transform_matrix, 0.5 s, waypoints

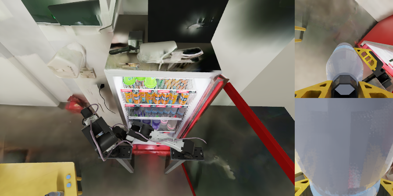R 172 385 334, 16 96 -22, 99 -17 0, 54. L 172 387 470, 24 22 -95, 67 -74 -1, 23. Camera -196 24 1419, 55 1 -84, 2 -100 0
right matrix: 0.038 0.986 0.162 0.172 0.213 -0.166 0.963 0.385 0.976 -0.003 -0.216 0.334; gripper: 0.054
left matrix: 0.705 0.668 0.237 0.172 0.630 -0.744 0.221 0.387 0.324 -0.007 -0.946 0.470; gripper: 0.023

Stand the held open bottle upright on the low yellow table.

right matrix: 0.030 0.986 0.163 0.173 0.206 -0.166 0.964 0.386 0.978 0.005 -0.208 0.336; gripper: 0.094
left matrix: 0.699 0.673 0.241 0.171 0.635 -0.739 0.224 0.387 0.329 -0.003 -0.944 0.471; gripper: 0.000
